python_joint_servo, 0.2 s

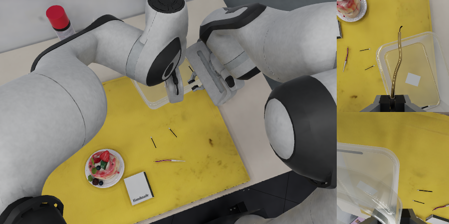R joints -3 14 -7 -135 59 126 64, 483 -239 152, 6 67 -74, -96 -17 -24, 12. L joints -11 22 -32 -107 14 126 -87, 483 -153 249, 0 -1 -100, 99 -12 0, 5. Camera 118 -21 918, 37 -13 -92, -34 -94 0
right.servo_j([-0.053, 0.238, -0.127, -2.358, 1.025, 2.202, 1.119])
right.gripper.move(0.012)
left.servo_j([-0.189, 0.386, -0.551, -1.874, 0.236, 2.204, -1.515])
left.gripper.move(0.005)

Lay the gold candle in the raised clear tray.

right.gripper.move(0.000)
left.servo_j([-0.248, 0.505, -0.493, -1.685, 0.270, 2.124, -1.596])
left.gripper.move(0.000)
